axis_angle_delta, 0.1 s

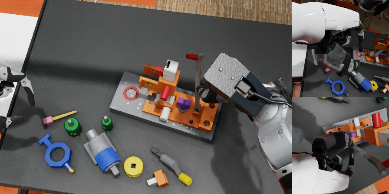R 410 -91 134, 6 68 -73, 96 -25 -15, 7, tips 10 92 180, 0 115 179, -11 82 116, -28 85 117, -46 87 119. L 279 189 220, -14 -74 -65, -89 38 -24, 23, tips 6 -84 183, -4 -124 180, -16 -84 118, -33 -83 117, -51 -87 118. Camera 93 -33 765, 40 6 -91, 14 -99 0

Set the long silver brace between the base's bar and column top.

right position: -0.3 0.0 -0.3; rotation: -0.01 -1.00 -0.02 1.9; gripper: 0.0; thumb: 0.0 -0.1 0.0
left position: 0.0 0.0 0.0; gripper: 2.8; thumb: 0.0 0.0 0.0; index: 0.0 0.1 0.0; middle: 0.0 0.0 0.0
